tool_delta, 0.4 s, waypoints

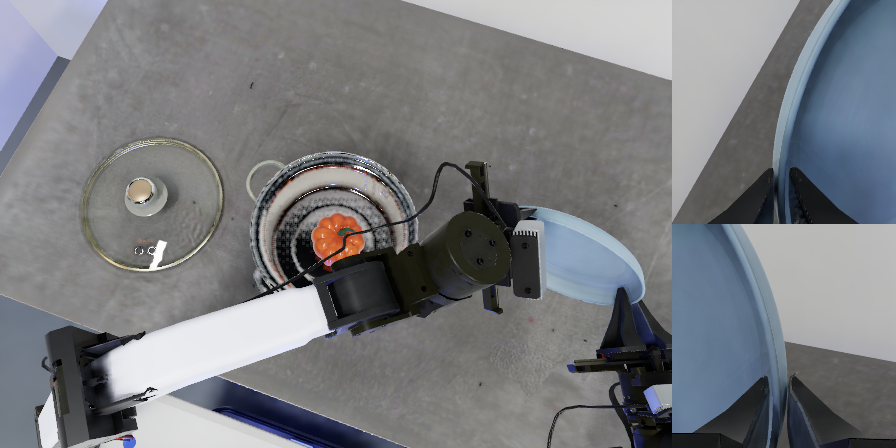R 356 590 85, -6 1 100, 100 1 6, 6. L 218 523 167, 78 40 49, 19 59 -78, 6. Camera 793, 1 96 29, 100 -1 0

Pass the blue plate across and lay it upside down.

R501499500501500500524 L499499501500500500494
